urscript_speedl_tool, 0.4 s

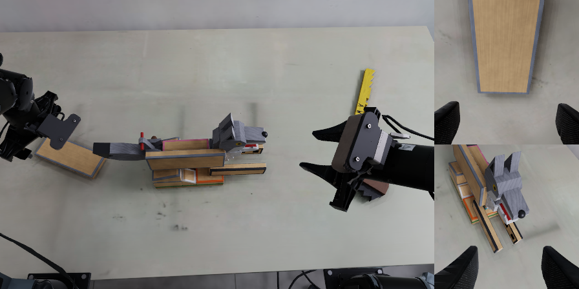R 175 470 219, -62 65 44, 41 -21 89, 52. L -386 639 325, -25 96 9, -36 -1 -93, 84. Camera 717, 2 90 44, 100 -2 0

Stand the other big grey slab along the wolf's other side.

speedl(in_tool([0.000, 0.000, 0.000, 0.00, 0.00, 0.00]), a=5) # right
rq_move(118) # right
speedl(in_tool([0.005, 0.000, 0.030, 0.00, 0.00, 0.00]), a=5) # left
rq_move(37) # left
